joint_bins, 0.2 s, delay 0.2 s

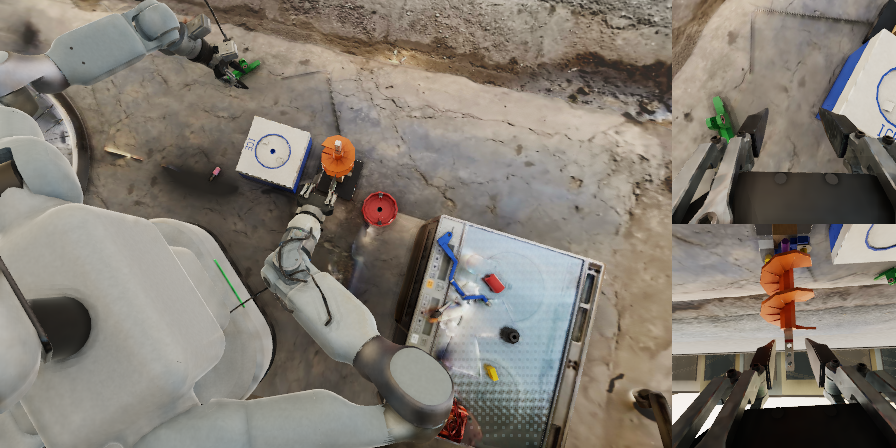R joints 17 63 -100 118 -97 -17 -57, 426 73 323, 70 52 -49, -60 80 -1, 34. L joints 78 -29 -31 -76 -33 32 43, 401 501 172, 39 -29 -87, -37 -92 14, 56. Camera 319 -126 1253, 6 9 -99, 83 -56 0

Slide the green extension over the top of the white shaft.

128 128 128 128 128 128 128 87 88 116 156 164 147 145 126 140
